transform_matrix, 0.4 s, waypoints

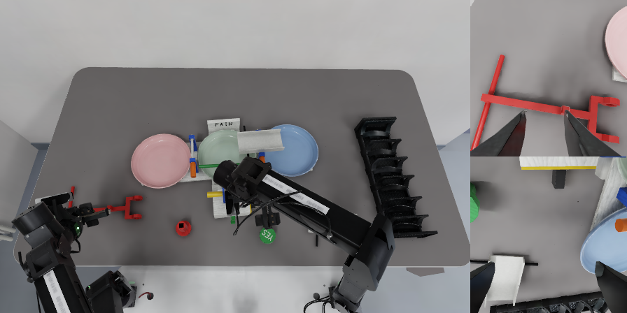R 250 -96 151, 20 -34 -92, 98 13 17, 85. L 209 403 154, 63 18 -76, 27 -96 -1, 30. Camera 16 7 896, 43 -1 -90, 1 -100 1
right matrix: -0.065 0.977 0.202 0.250 0.930 0.132 -0.342 -0.096 -0.361 0.166 -0.918 0.151; gripper: 0.085
left matrix: 0.732 0.271 0.626 0.209 0.200 -0.963 0.183 0.403 0.652 -0.009 -0.758 0.154; gripper: 0.030

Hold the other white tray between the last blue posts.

right matrix: 0.101 0.994 -0.050 0.217 0.797 -0.111 -0.593 -0.242 -0.595 0.020 -0.803 0.136; gripper: 0.086
left matrix: 0.731 0.272 0.625 0.209 0.200 -0.962 0.184 0.403 0.652 -0.010 -0.758 0.154
